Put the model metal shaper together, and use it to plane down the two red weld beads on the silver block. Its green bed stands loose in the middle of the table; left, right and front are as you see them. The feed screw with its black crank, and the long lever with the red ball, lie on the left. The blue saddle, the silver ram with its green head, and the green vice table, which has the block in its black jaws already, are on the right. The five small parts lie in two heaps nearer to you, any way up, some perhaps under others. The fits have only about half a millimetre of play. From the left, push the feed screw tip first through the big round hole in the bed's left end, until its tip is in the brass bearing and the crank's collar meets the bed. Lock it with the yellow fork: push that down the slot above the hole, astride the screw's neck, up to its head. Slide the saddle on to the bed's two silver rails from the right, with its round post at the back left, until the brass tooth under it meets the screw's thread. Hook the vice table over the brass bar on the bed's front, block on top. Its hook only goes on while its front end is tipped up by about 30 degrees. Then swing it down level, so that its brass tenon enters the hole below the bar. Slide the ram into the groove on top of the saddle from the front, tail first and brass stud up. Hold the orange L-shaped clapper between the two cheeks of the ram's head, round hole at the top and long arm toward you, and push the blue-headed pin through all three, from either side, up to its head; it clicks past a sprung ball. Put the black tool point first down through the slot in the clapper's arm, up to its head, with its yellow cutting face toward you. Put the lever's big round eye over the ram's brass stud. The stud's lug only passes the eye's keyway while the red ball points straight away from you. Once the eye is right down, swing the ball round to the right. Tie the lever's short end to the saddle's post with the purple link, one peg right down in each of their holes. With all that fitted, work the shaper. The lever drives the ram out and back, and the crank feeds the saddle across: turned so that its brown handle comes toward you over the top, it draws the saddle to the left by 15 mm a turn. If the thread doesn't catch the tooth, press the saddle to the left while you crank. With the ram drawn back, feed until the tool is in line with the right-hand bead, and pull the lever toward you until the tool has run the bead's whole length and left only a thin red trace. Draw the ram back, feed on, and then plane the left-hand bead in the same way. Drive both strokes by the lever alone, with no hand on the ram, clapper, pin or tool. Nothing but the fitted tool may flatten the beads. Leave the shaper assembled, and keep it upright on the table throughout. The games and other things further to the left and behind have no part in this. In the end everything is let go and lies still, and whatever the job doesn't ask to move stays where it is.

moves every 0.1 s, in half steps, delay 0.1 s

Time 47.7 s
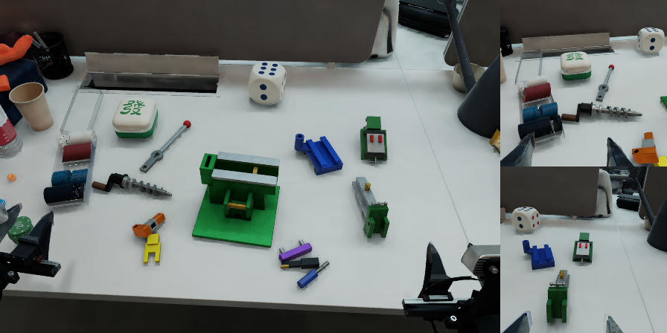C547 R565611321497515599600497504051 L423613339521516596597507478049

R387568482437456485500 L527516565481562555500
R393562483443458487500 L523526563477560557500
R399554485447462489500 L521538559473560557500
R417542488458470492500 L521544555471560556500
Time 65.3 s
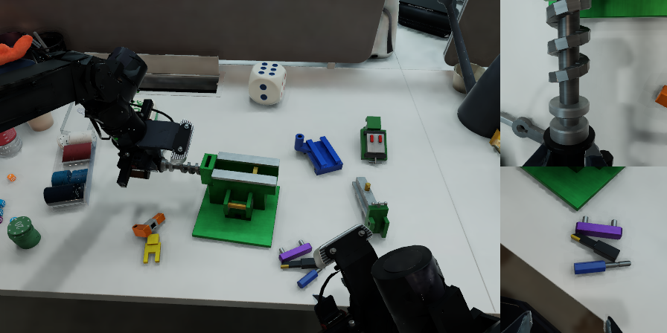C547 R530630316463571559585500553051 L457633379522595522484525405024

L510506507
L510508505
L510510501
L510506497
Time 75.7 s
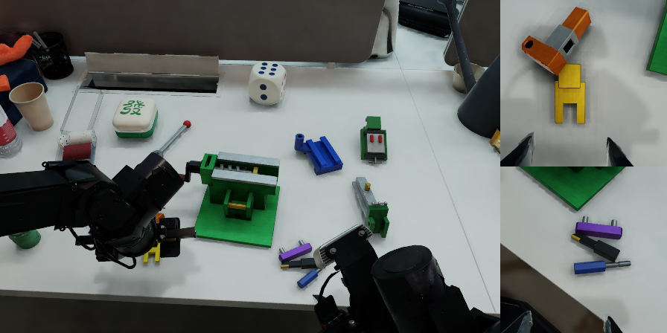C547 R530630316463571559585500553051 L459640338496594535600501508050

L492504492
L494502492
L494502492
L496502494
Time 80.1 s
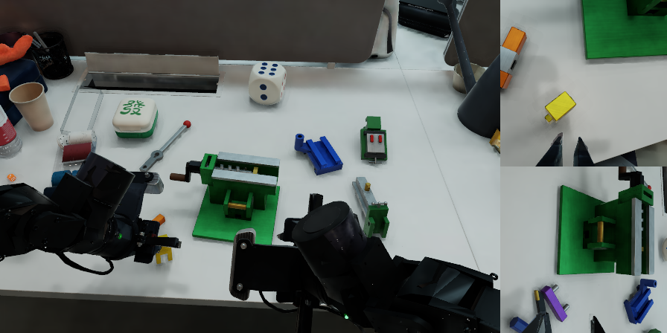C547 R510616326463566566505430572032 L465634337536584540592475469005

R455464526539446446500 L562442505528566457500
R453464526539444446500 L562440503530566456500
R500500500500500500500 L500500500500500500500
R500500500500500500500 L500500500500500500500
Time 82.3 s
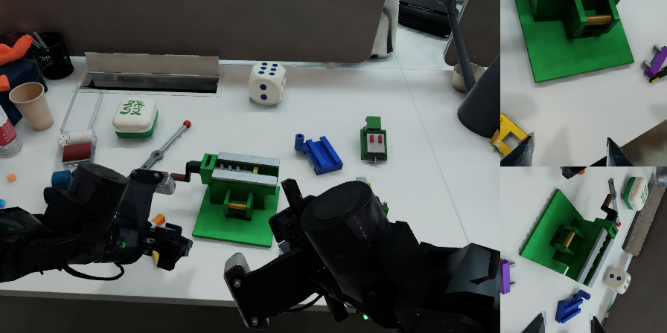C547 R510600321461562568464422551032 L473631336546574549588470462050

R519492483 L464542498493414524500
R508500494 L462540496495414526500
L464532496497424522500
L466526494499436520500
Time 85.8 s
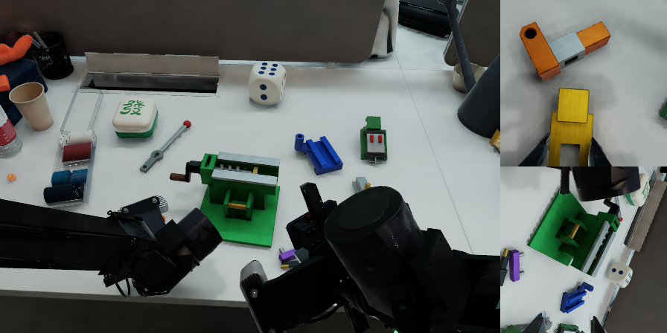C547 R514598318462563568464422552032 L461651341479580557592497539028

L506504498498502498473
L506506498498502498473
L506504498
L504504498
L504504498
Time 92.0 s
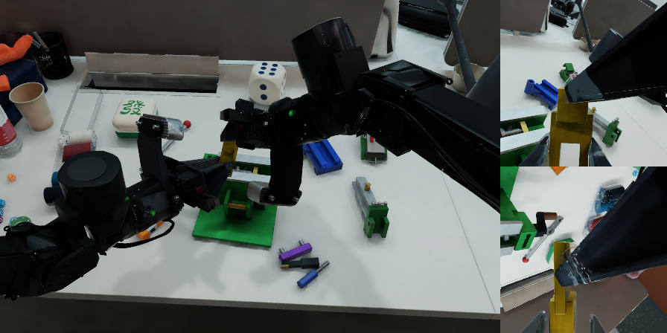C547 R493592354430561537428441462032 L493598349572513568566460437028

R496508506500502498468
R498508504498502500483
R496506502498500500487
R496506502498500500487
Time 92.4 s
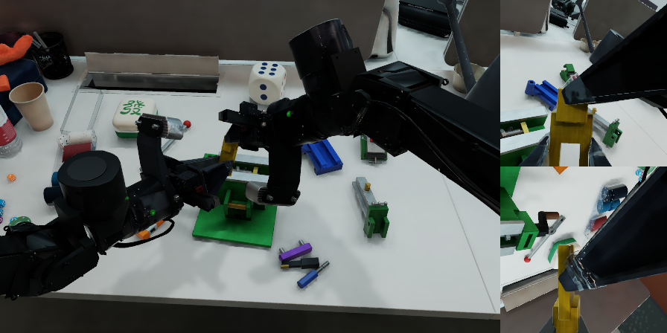C547 R493593354431562538428442463014 L493598349572512568566460437028

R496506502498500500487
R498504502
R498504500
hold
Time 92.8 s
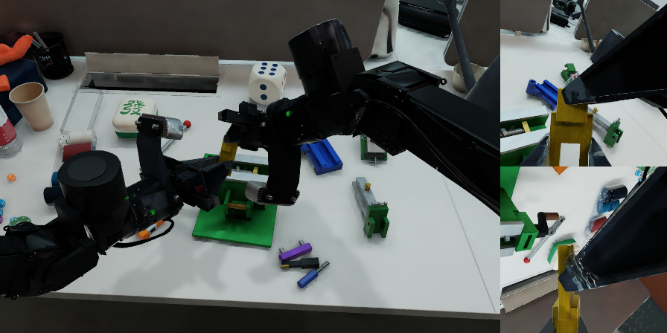C547 R492593355431562537428442463014 L492598350572513568567460437028

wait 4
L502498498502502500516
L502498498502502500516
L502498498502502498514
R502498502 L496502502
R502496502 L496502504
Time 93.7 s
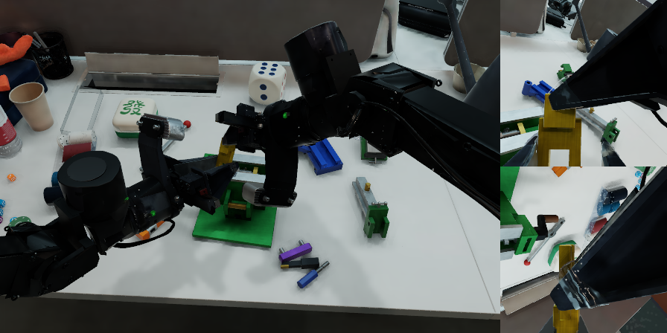C547 R492594354431562537428441464014 L493598349573512567565460435042

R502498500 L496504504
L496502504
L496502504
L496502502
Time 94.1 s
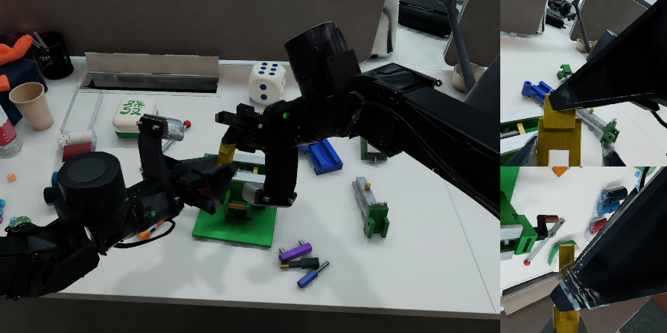C547 R492594354431562537428442463014 L493598349573511567565460435042

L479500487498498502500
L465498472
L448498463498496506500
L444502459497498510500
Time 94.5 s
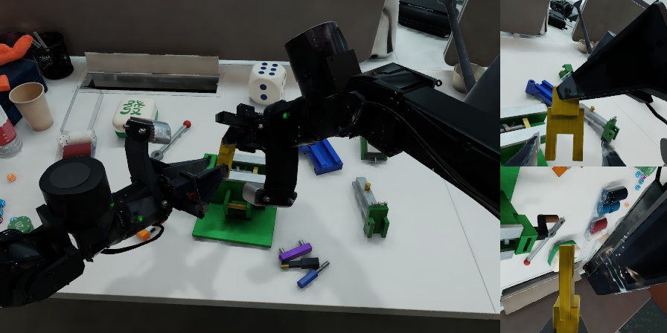C547 R492594354431562537428442463014 L488597346573511568566460436042

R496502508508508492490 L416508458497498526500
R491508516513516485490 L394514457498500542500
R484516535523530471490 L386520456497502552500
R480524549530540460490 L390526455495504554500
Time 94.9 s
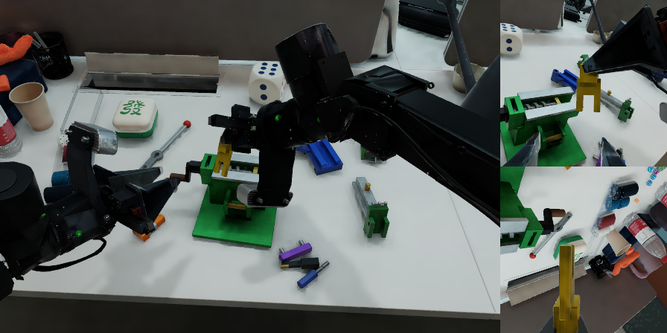C547 R491595356438564544422449464014 L471595339568521570573471438042

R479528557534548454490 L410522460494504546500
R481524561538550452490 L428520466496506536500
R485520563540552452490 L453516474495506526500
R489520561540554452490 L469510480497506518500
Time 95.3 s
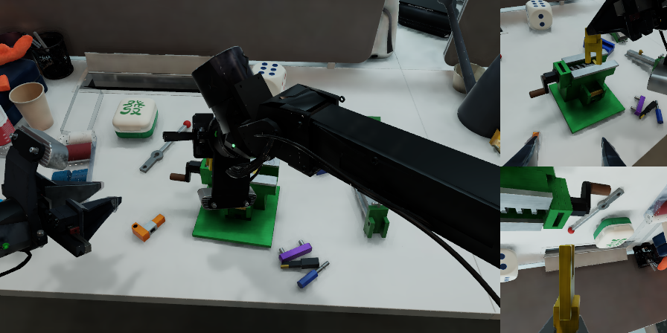C547 R484601365471566570404481478014 L454597333561539570578489438042

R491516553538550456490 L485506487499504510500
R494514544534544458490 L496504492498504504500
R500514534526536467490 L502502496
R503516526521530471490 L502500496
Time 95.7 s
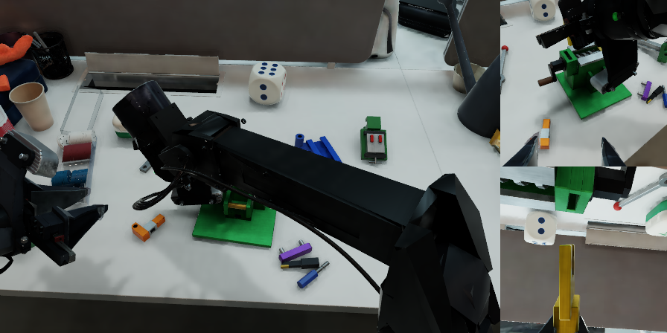C547 R479606374507551586400509503014 L451598331559542568577493437042

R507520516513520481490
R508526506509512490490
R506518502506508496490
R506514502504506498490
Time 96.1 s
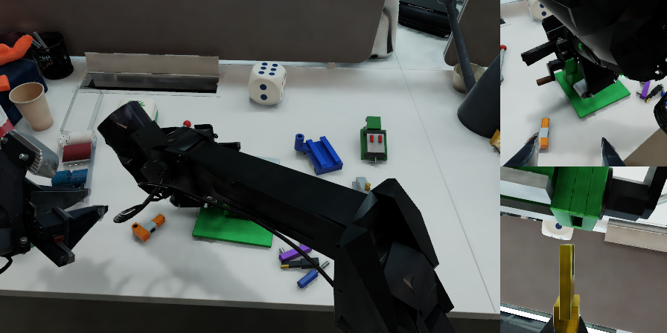C547 R479611378519545587402518512014 L451598331560543568577492437042

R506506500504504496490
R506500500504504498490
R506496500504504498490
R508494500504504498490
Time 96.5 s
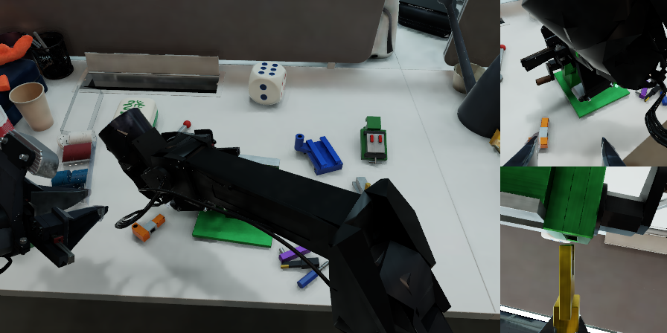C547 R479613378520544587402517513014 L451598331560543567577492436042

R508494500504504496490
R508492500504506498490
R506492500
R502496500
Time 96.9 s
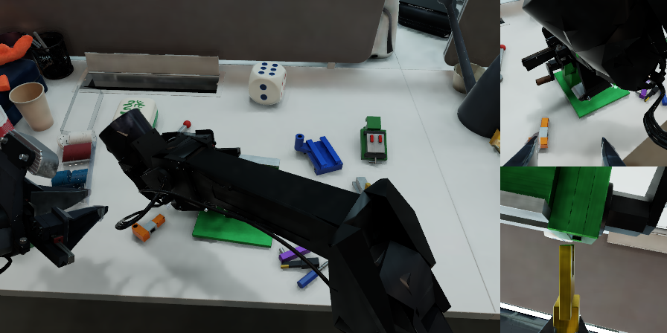C547 R480613378521543588403518515014 L451598331560543567577492436042

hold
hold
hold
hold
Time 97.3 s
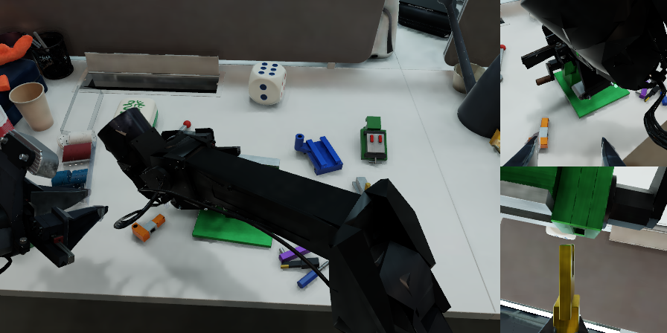C547 R480612378522542588403518515014 L451598331560543567577492436042

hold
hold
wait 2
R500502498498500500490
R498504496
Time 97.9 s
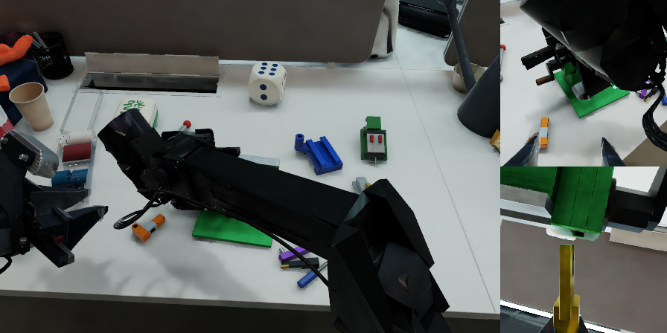C547 R480612378522543588403519516014 L451598331560543567577492436042

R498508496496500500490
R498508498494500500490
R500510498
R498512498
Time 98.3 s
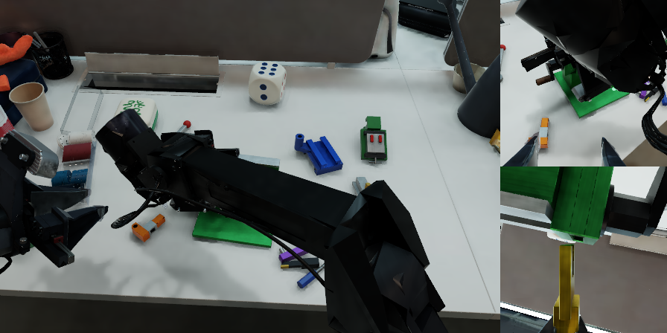C547 R480613377523544587403519516014 L451598331560543567577492436042

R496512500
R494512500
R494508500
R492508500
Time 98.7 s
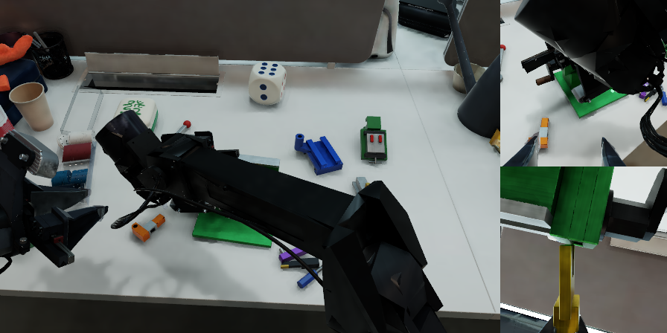C547 R480614377523544587403519516014 L451598331560543567577492436042

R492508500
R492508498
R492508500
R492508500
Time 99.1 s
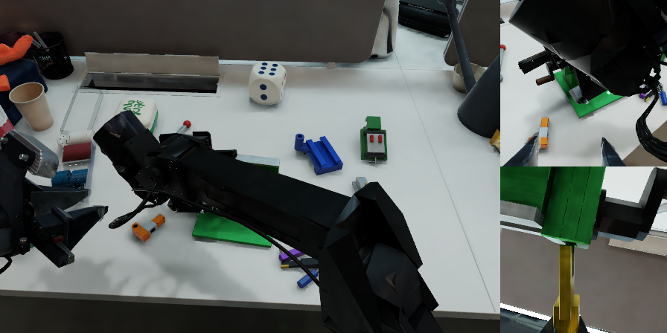C547 R479614377523544587403519516014 L451598331560543567577492436042

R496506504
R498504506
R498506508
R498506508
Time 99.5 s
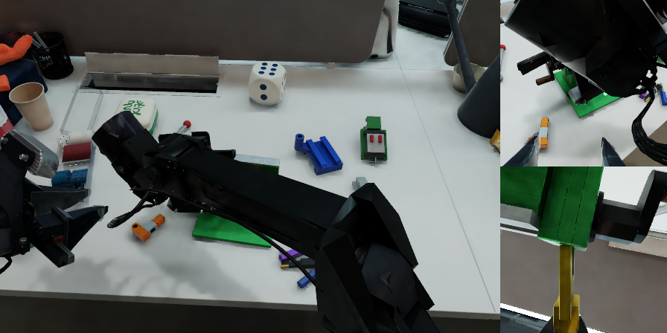C547 R479615378524544587403520516014 L451598331560543567577492436042

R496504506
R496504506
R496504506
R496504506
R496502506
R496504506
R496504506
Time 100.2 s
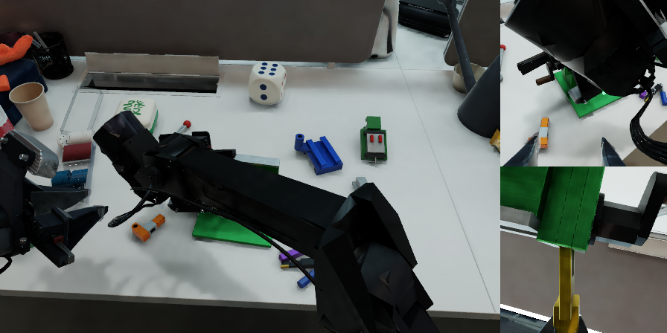C547 R479615378524544586403520516014 L451598331560543567577492436042

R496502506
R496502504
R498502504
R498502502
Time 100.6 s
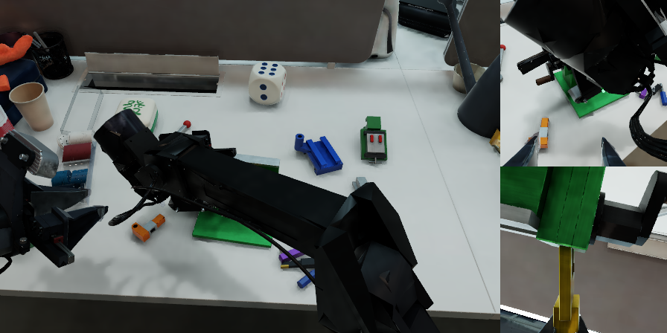C547 R479615379523545586403520515014 L451598331560543567577492436042

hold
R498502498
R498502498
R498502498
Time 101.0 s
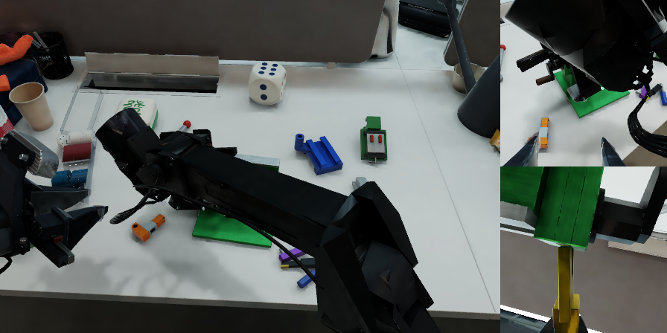C547 R479615379523544587403519516014 L451598331560543567577492436042

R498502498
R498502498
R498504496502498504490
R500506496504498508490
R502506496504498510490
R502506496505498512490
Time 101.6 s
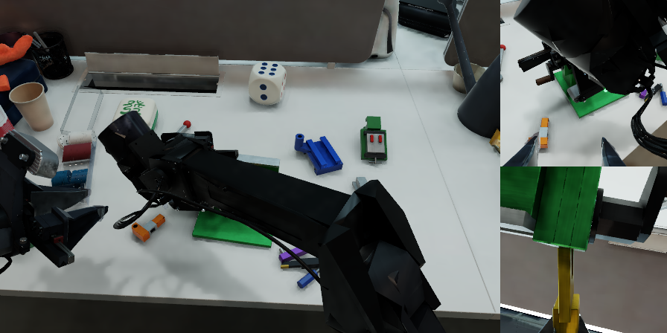C547 R479615379522543588403516517014 L451598331560543567577492436042

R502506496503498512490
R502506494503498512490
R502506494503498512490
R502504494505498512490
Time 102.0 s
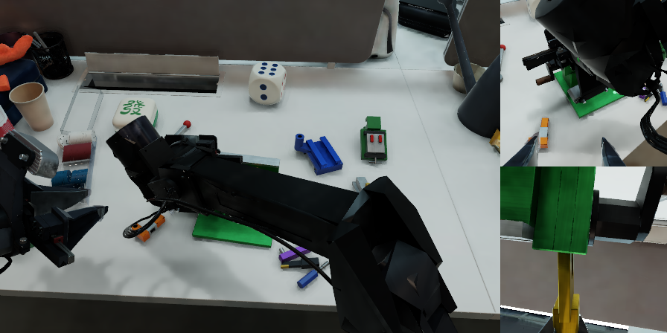C547 R480615378519541589402509517014 L451598331560543567577492436042

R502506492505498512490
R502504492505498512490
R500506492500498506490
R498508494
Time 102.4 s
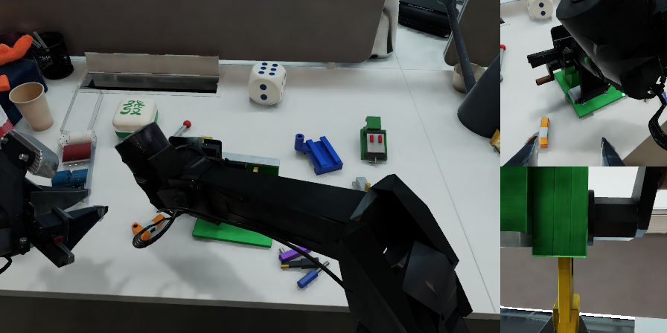C547 R481615378516538591402500517014 L451598331560543567577492436042

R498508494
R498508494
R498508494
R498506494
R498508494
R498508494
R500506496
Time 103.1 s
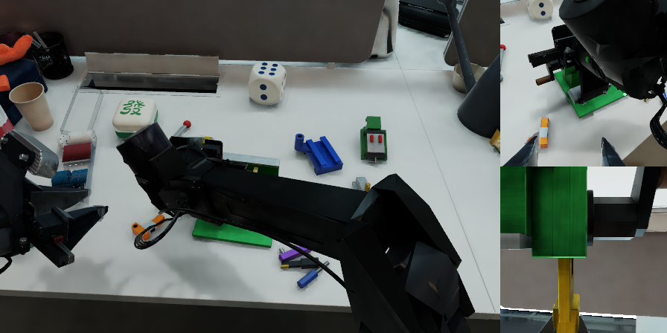C547 R481615378516538591402499517014 L451598331560543567577492436042

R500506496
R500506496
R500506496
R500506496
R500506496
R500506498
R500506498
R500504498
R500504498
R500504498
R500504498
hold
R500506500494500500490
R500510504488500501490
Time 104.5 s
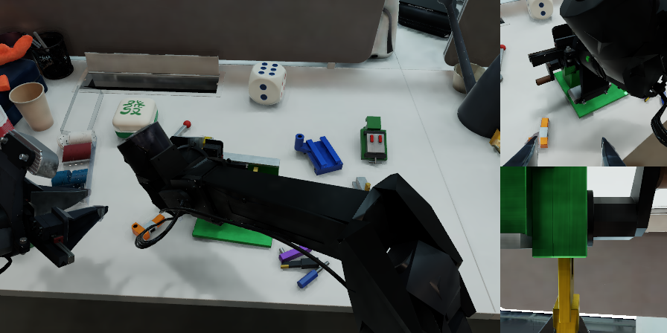C547 R481615378515539591401499517014 L451598331560543567577492436042

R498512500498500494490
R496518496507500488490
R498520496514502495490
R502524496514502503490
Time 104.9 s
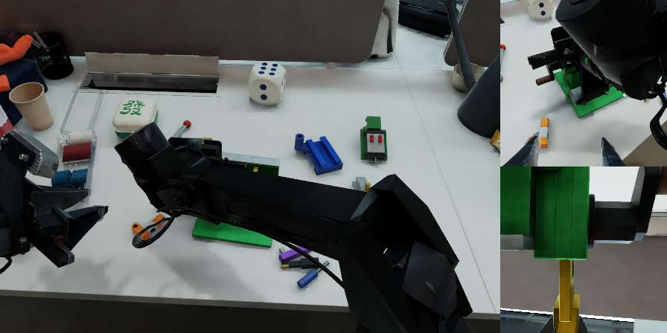C547 R481616377516538591401502517014 L451598331560543567577492436042

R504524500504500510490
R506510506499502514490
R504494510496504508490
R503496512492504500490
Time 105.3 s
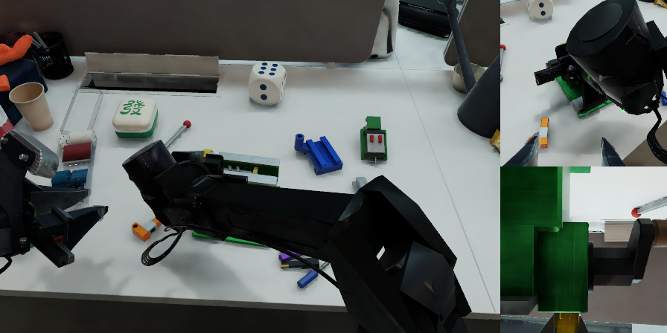C547 R481622376514540591401500515014 L451598331560543567577492436042

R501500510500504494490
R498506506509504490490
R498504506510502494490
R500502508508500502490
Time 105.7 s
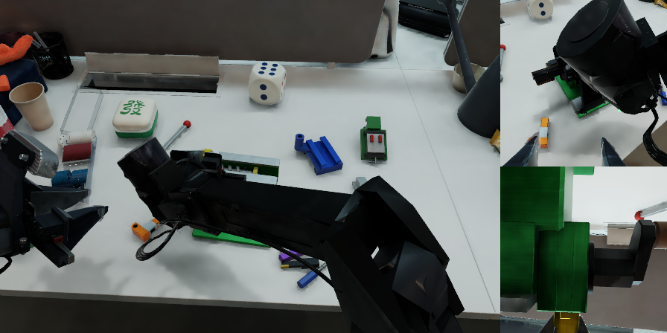C547 R481622376517540590402503517014 L451598331560543567577492436042

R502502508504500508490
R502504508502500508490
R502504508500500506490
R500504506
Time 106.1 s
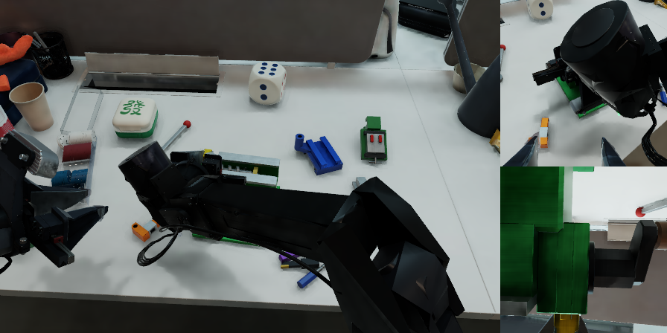C547 R481622376517538591402502517014 L451598331560543567577492436042

R500504506
R500504506
R500504506
R500504506
R502504508
R502504508
R500504506
R500504506
R500504506
R500504506
R500504506500500504514
R502504508500500504514
R502502508502500504511
R510486507508506502500
